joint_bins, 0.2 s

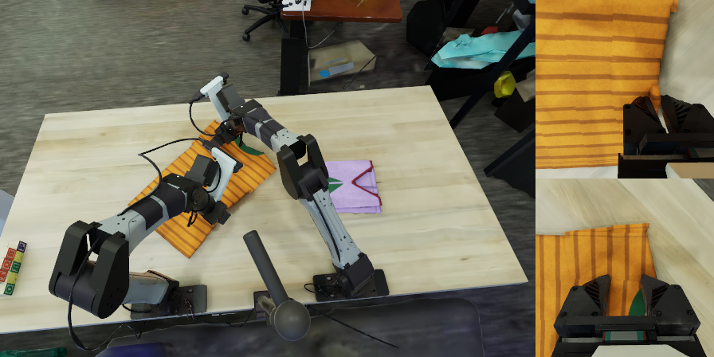R joints 30 147 131 -42 -8 -14, 532 90 15, 38 38 -84, 72 -70 1, 47. L joints -27 82 46 -41 5 17, 239 109 26, 16 -19 -97, -70 -71 2, 11. Camera -112 -20 851, 48 -3 -87, -8 -100 -1

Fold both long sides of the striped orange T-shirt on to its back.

128 127 126 130 128 128 132 143 132 152 103 137 141 0
